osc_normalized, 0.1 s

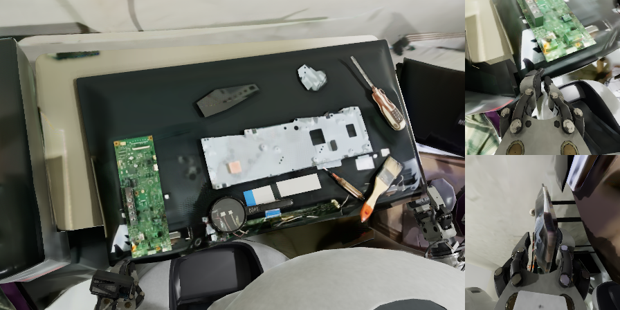R 187 -448 23, 99 11 -6, -6 -2 -100, 50. L 124 237 7, 81 -29 -52, -34 -94 0, 0. Camera 177 179 911, 16 -20 -97, -14 -97 18

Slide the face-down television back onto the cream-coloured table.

[-0.004, 0.009, 0.011, 0.002, 0.004, -0.002, 0.82, 0.018, 0.002, 0.002, 0.003, -0.002, 0.003, 1.00]
